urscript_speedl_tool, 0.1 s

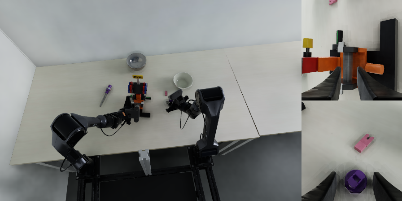R 118 981 523, -45 64 62, 81 0 58, 46. L -105 911 448, 41 65 64, -5 71 -70, 21. Camera 998, -1 88 47, 100 1 0

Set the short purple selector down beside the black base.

speedl(in_tool([-0.004, 0.001, 0.004, 0.00, 0.00, 0.00]), a=5) # right
rq_move(252) # right
speedl(in_tool([0.000, 0.000, 0.000, 0.00, 0.00, 0.00]), a=5) # left
rq_move(203) # left
